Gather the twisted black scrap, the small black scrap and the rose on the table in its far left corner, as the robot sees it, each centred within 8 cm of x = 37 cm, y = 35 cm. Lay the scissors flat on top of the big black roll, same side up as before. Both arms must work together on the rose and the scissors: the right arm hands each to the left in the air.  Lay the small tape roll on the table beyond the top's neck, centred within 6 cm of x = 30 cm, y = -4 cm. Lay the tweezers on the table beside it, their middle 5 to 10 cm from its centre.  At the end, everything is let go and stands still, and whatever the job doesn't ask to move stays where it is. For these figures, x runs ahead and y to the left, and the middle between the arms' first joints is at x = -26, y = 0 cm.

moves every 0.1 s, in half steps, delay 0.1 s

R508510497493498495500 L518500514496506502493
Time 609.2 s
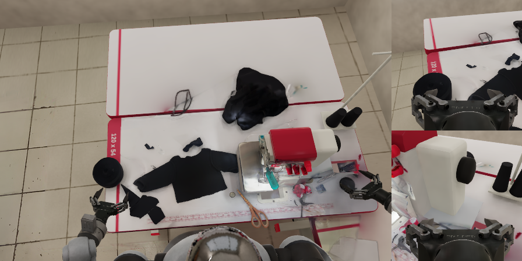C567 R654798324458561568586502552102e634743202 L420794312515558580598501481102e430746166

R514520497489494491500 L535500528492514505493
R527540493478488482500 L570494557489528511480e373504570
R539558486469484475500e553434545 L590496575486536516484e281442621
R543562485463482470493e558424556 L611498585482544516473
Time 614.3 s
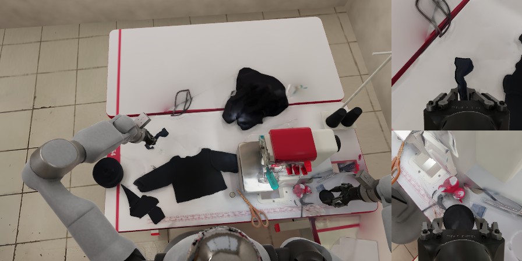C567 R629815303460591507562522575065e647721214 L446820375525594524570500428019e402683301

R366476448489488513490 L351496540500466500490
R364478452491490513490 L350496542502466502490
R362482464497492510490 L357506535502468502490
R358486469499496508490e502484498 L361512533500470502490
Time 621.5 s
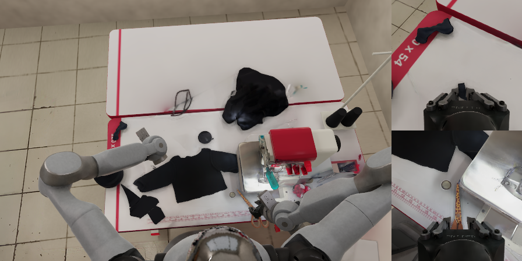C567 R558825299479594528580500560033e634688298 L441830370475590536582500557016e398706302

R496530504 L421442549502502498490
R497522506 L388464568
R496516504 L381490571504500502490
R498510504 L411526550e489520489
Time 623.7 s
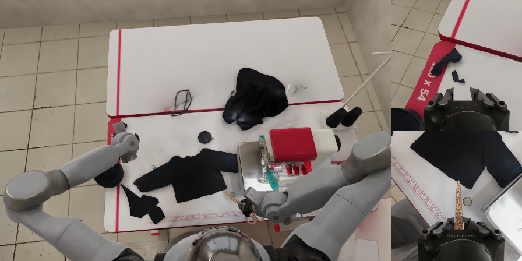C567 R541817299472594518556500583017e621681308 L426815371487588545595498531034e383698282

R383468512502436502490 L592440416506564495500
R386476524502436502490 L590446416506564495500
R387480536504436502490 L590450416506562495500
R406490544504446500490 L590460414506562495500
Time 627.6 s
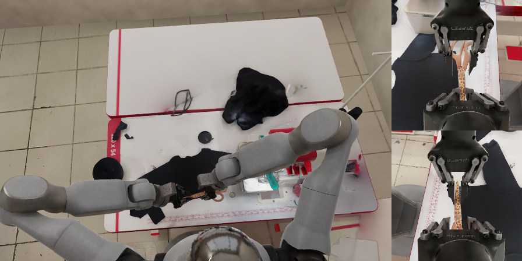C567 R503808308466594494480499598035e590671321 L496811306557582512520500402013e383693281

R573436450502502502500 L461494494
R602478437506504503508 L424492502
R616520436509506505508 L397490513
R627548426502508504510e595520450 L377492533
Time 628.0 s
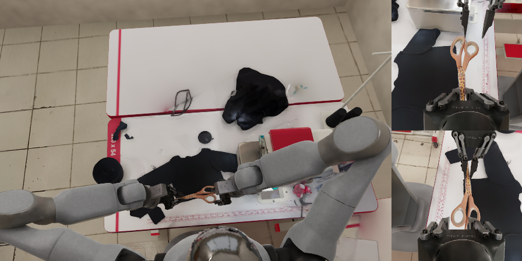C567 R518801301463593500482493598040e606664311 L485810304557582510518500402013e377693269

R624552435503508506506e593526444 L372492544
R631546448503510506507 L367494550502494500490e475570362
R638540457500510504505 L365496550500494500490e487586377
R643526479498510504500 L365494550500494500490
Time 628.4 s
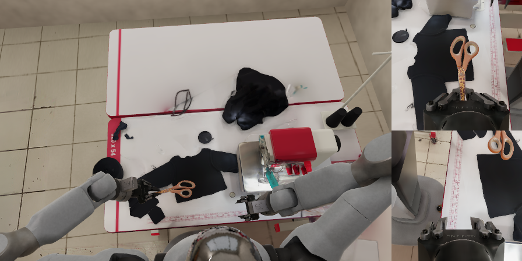C567 R543810291458591505486488598049e624667298 L460809311557581510519499402013e370701242

R648518494496510504500e544460403 L359492553502494502490
R652510510496510504500e527458417 L362494549e505536467
R651506516496510504500 L361492551e501518490
R655504522496506502500 L362494549
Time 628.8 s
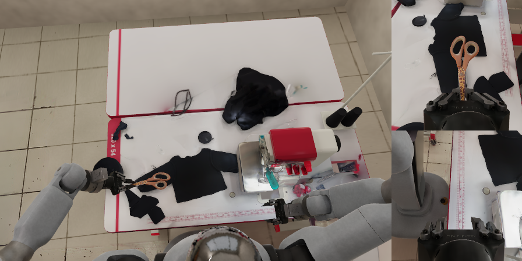C567 R570813290453588505492490599051e632661282 L434807319557581511520500402013e370710232

R657506520496504502500 L358496547500494502490
R657506524496502500500e521508470 L356496545500494502490
R655508524496500500500e532522464 L356496541
R651506536496496500500 L363510535
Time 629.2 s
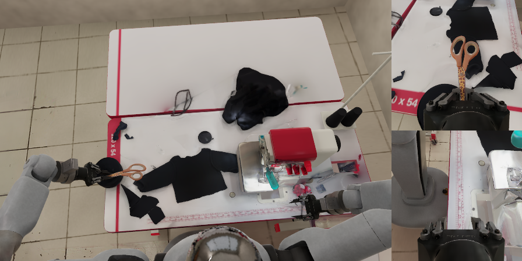C567 R599813293449586502493493600051e634660277 L408805328558581513521501402013e370703240

R651508538494492499500 L371522532498496504490
R637514560494488497500e542564479 L410544520496496504490
R625520575493486495500e563592453 L445556510498496504490
R560524596500492498500 L476546503
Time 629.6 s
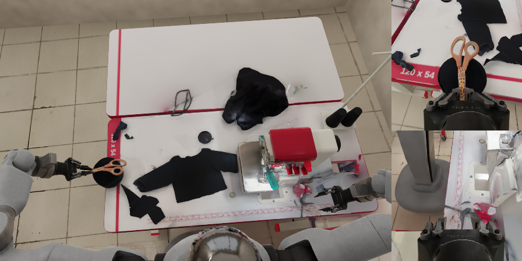C567 R626815300450586492485500599051e641669274 L388811334557581513522500403013e372695256

R509526602 L488532499
R479520569e523564490 L496512504
R480516542e522554478 L498502504
R484508522 L499498506
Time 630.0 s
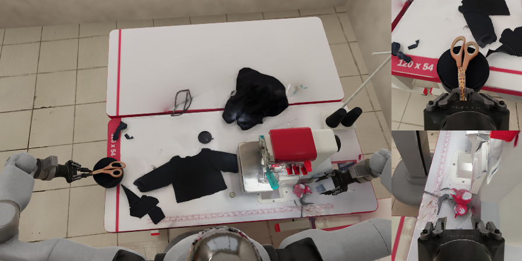C567 R629819316451587492483500599051e647683270 L386817333556582513523500403013e374696261

R495502509 L500498504e497508494
Le497508492
hold
hold
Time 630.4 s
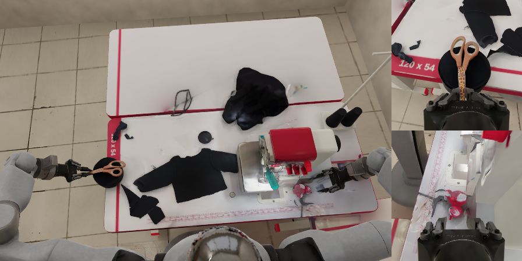C567 R627820318450586493484499599051e648686269 L386816334556582514523500403013e373697261

hold
hold
hold
hold
hold
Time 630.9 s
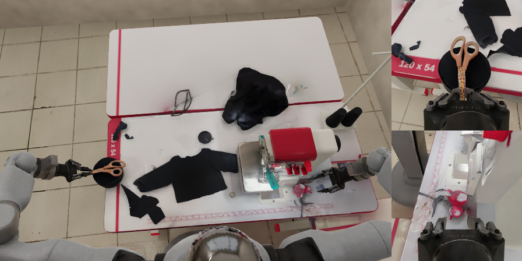C567 R627820318450586492484499599051e648686269 L386816334556581514523500403013e373697261

hold
R497506488498518500500 L500500500500500500520
R494514479498538500500 L500498500500500500520
R480530478500530502500e518524444 L500498500500500500517
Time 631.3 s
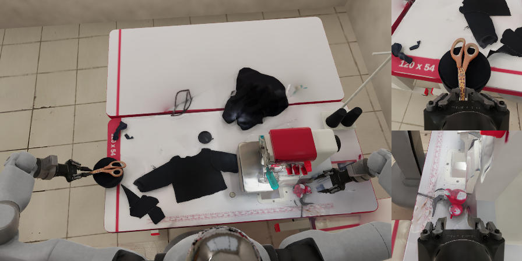C567 R628821317450587496493500600051e649687267 L386816334556582514523500403021e373697261

R470540487500512502500e519548454 L500500500500500500505
R466534502
R472528505
R482520502
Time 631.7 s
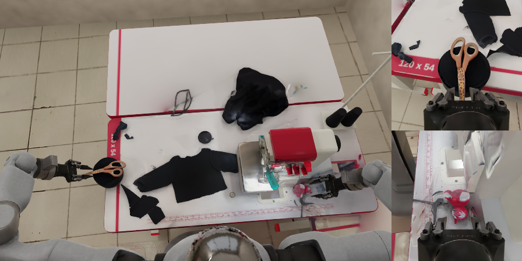C567 R624828315450587501502500600051e652693259 L386816334556582513523500403032e373697260

R488514499
R494508501500500500460
R496504500500500500460e503514490
R498502500500500500460e503510490
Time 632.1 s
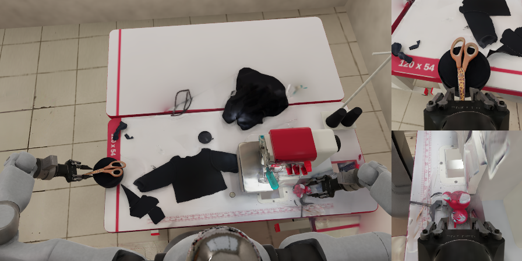C567 R622831315450587501502500600024e653697257 L386816334556582513523500403032e373697260

R496500502500500502477 Le497508494
R498498502500500500476 Le497508494
R500500500500500500476
hold
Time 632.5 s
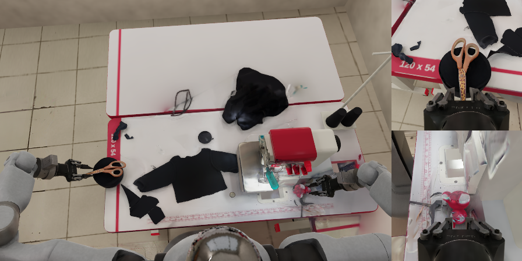C567 R622831315450586501502500600025e653698256 L386816334556581514523500403032e373698260

hold
hold
hold
R510488485
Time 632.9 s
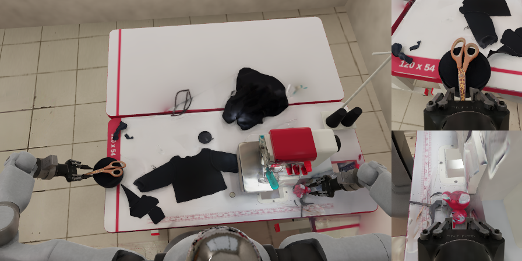C567 R622831315450586501502500600025e653697257 L386816334556581514523500403032e373698260

R521476468
R520452438494510499490
R521432413486520497490
R485436413471534495490 L500480500
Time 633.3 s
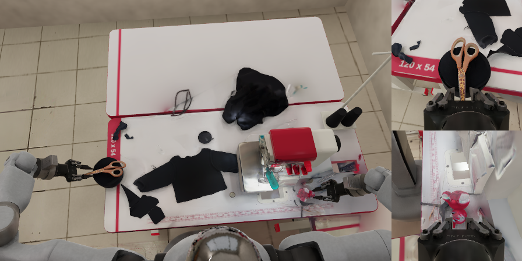C567 R625822305449586501510504599024e649682261 L386816334556582514523500403032e373698258

R443448432463548496490 L502458500
R396456451464548500490e466432506 L546448495502502500508
R379464456466546500490e474448499 L587450483500504502508
R358472469478536502490 L630468472500506498515
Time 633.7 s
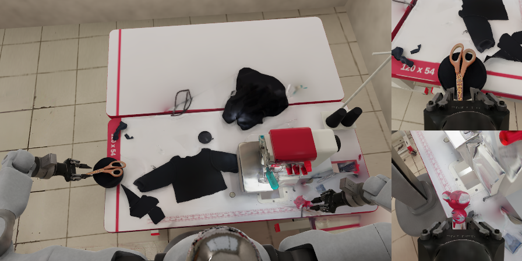C567 R613814296452587498541525588024e642666265 L390809332554583513524500403036e371698251

R352480473486524501490 L646482471502508498511
R345486478494512505490 L649494466502510500517
R345490484500504504490 L649492468502510500512
R345494484503504506490 L648490468502508500516
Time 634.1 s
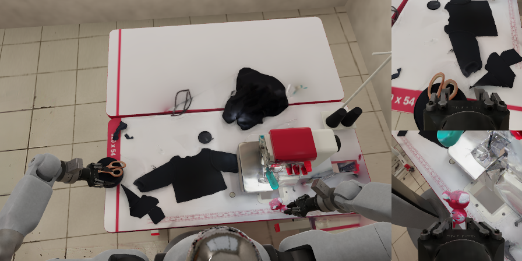C567 R585812292451587499554531578024e641664264 L416807326554584510520499402054e370704238

R341494482503502506490 L645490465502508500510
R343494482503502506490 L643488463500508502512
R342492484505502506490 L642488459500508502507
R342488492507496507490 L642484455500510502506
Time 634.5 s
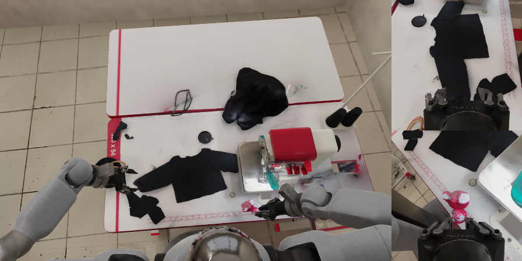C567 R552813289451587503557529577024e647680268 L447805320552585510517501401071e370702242

R340480505511492509490 L640482453498510500500
R350478528516470502490e410498733 L638480455498510502500
R339468535522448502490e376480740 L634478458498508502500
R376466549526438501490e389468665 L634476456498508502500e538464613
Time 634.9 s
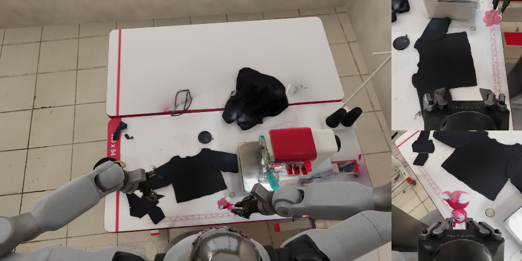C567 R526807295448586504542521588024e641690286 L474801312552585507513500401073e374692259

R435476567528440499490 L630478456498508502500
R472500559524450496490 L613482462500508502500
R485518546522460496490 L593484468500508502500
R492528521514472497490 L566488479e554466575
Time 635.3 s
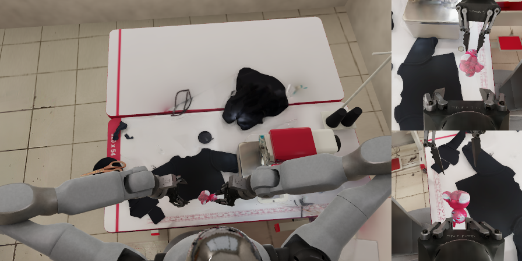C567 R516805304448586499509506599024e626685305 L495798306550586504510500400073e382687278

R499530508510480497490 L549492485e550460559
R502520500504490500490 L520498496
R502508500 L506500497
hold
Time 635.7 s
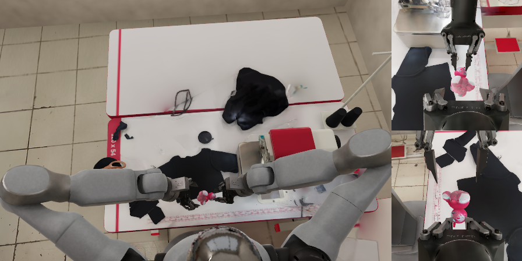C567 R515809305449586498497500600024e621684310 L503797303550586503508499400073e390683289

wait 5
L508524501
L517548504500502502500
L516550502e544504552
L515536505e541496542
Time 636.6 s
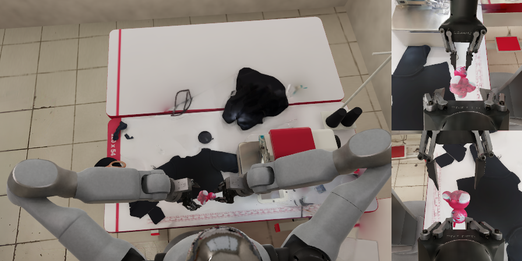C567 R516810306449586498497500600023e621684310 L505802304550587503507500400073e393684293

L508524501
L506516499
L504510500500500500460
L502506502500500500460e515488510
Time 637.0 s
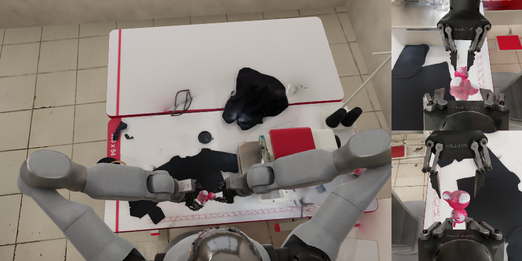C567 R516810306449586498497500600023e621684310 L507807304549587503507500400068e399684299

L502502500500500500460e513486509
L498500500500500500460
L498500500500500500461
L498500500500500500461
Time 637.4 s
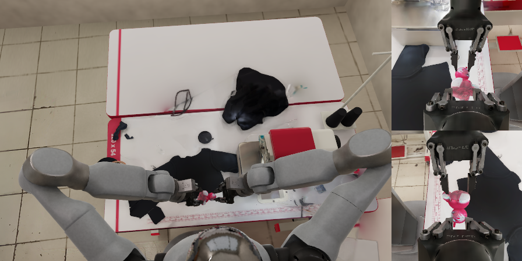C567 R516810305449586498497501600023e621685310 L507807304550587503507500400040e400683300

L500500500500500500461
hold
R500500500500500500531
R500498500500500500531
R522496498500500498526 L478498500
R542494496500500498509 L456494501
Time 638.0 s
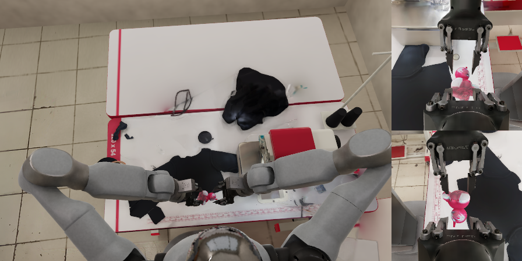C567 R516809306449586498497500600048e622684309 L506807304550587503507500400040e399682299

R560510456504498496488 L425496532500494500490e456476444
R566526421508498495487 L408500564500492500490e453480437
R588532402503498494480 L400510601502488502490
R608530414501500494487 L401514615502486500490
